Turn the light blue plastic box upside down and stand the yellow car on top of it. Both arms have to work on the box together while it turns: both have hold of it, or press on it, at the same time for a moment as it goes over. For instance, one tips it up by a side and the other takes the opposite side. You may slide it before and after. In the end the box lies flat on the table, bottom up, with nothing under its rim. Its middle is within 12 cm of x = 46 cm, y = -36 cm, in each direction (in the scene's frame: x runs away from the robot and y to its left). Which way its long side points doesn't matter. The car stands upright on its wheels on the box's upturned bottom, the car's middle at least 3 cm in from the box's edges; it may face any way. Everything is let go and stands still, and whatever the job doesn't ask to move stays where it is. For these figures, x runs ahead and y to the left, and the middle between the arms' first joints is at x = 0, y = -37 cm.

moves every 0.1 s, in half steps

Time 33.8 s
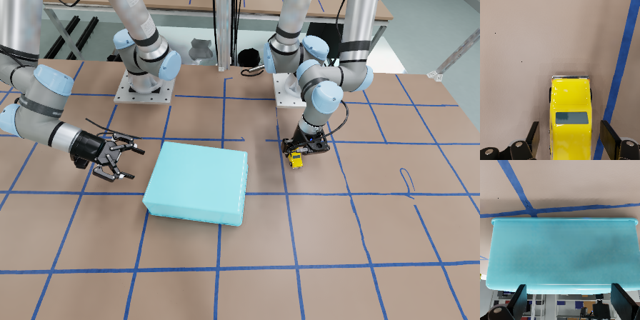C560 R428654325583554490511501599088 L561676355500600500402500480067

L500516500500500500460
L500510500500500500460
L500506500500500500460
L500504500502500499460
L499502503502500499460
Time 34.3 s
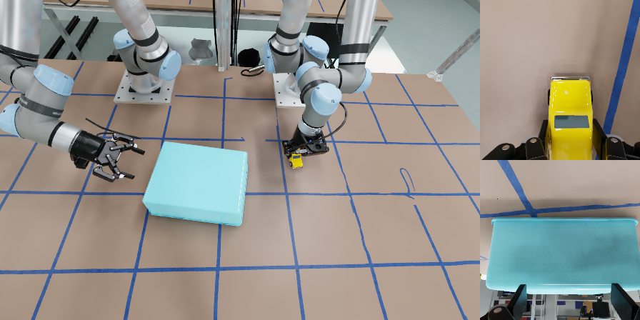C560 R428654325583554490511501599088 L561677355500600499402500480048

L499502503503500501460
L499502503503500501460
L499502503
hold
hold
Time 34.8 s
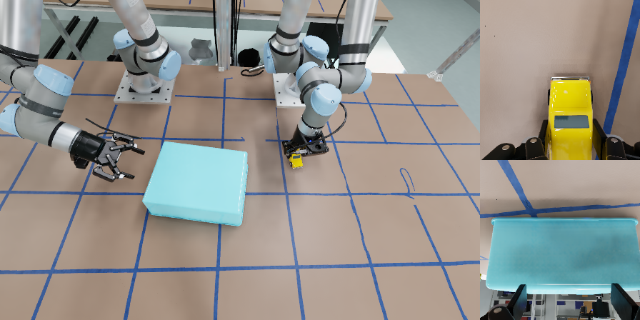C560 R428654325583554490511501599088 L561677355500600500402500480048

hold
L499490503
L499478503
L499468503
L501456497
L501452497
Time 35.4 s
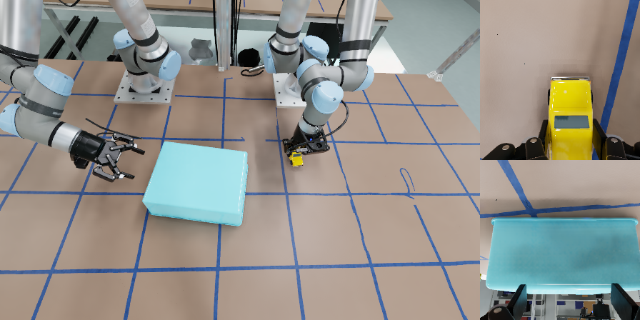C560 R428654325583554490511501599088 L561675355500600501402500480048

L501450497
L501448497
L501448497
L501448497
L501448497
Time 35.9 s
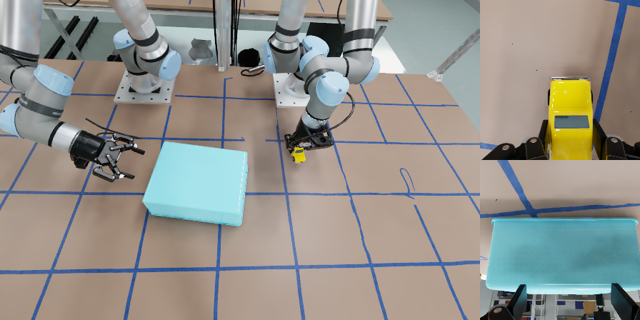C560 R428654325583554490511501599088 L561667355500600501402500480048

L501448497
L501448497
L501446497
L501446497
L501446497
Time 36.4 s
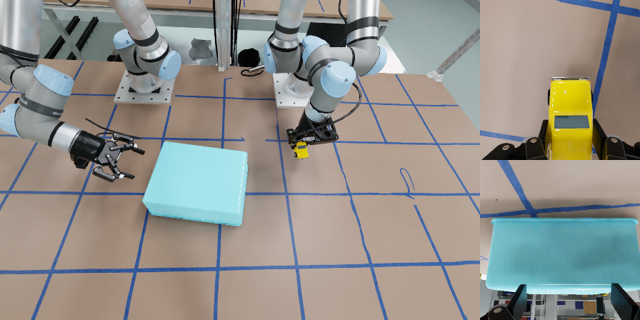C560 R428654325583554490511501599088 L561660355500600501402500480048

L502448499
L502460499
L502472499
L501482497
L501490497
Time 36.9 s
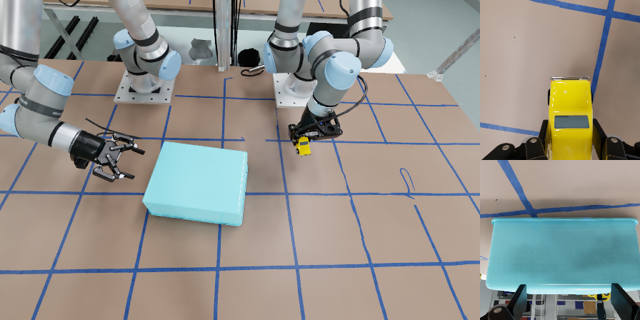C560 R428654325583554490511501599088 L561655355500600501402500480048

L501494497
hold
hold
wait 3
L493498492500502500490
L472488468500508500490
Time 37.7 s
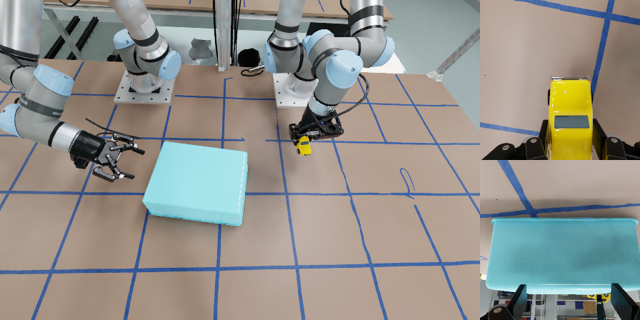C560 R428654325583554490511501599088 L561654354500600500402500480048

L440472434500518500490
L397456395500530500490
L347444364500540500490
L296438344500550500490
L326452377500540500490
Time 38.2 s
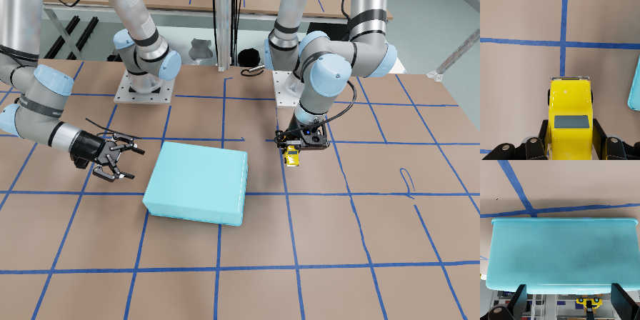C560 R428654325583554490511501599088 L545647338500600500400500496048

L288454379500544500490
L254460391500548500490
L298470419502538499490
L266474430502542499490
L251480446502542499490
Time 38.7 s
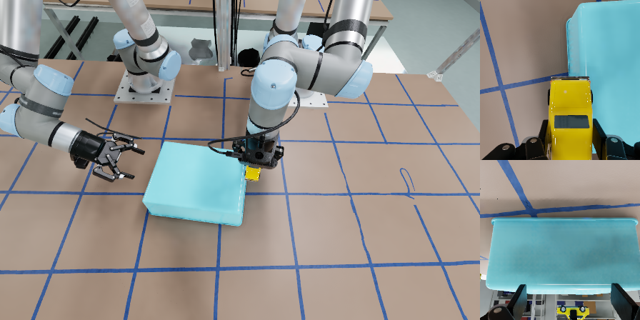C560 R428654325583554490511501599088 L513641323499600500402499518048

L300486465500534500490
L294492476500534500490
L312496490500530500490
L343498497499524498490
L389500502499518498490
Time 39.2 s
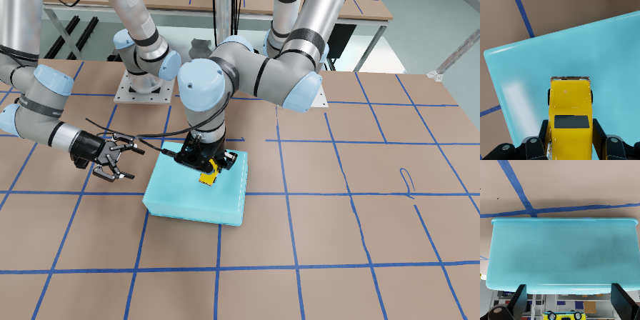C560 R428654325583554490511501599088 L483640319499600500406500535048

L432500504499510498490
L465502504
L482502503
L492502501
L496502502
